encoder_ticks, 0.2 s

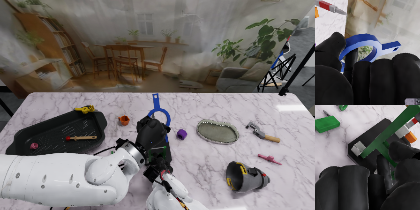R joints -89 -77 41 -98 72 -4 -69, 416 -12 58, 97 23 5, -5 0 100, 12, tips -11 -137 183, 2 -158 189, -24 -135 99, -2 -129 88, 10 -129 84. L joints 27 -50 19 -112 104 38 -32, 452 4 199, 64 -1 -77, 60 -61 52, 10, tips -7 147 193, 3 156 181, -23 135 90, -9 132 79, 7 126 76. Camera 96 -11 705, 68 0 -73, 0 -100 1
1035,1172,2513,932,2867,2002,1264,12,-11,-137,183,2,-158,189,-24,-135,99,-2,-129,88,10,-129,84,2352,1475,2267,771,3236,2475,1681,10,-7,147,193,3,156,181,-23,135,90,-9,132,79,7,126,76

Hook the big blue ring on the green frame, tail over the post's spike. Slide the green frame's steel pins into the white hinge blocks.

1035,1172,2513,932,2867,2002,1264,0,-11,-137,183,2,-159,189,-24,-135,99,-2,-129,88,10,-129,84,2361,1481,2274,793,3229,2485,1723,0,-7,148,193,3,157,181,-23,135,90,-9,132,79,7,126,76
